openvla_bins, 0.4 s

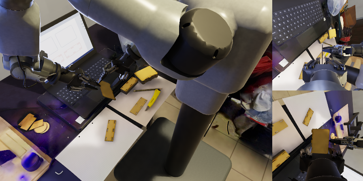R -130 -28 852, -66 66 37, -66 -27 -70, 69. L -158 -14 804, 66 26 71, 66 -66 -37, 21. Camera 763, 0 -66 -75

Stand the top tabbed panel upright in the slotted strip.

128 128 128 128 128 128 166 134 130 135 128 128 128 58
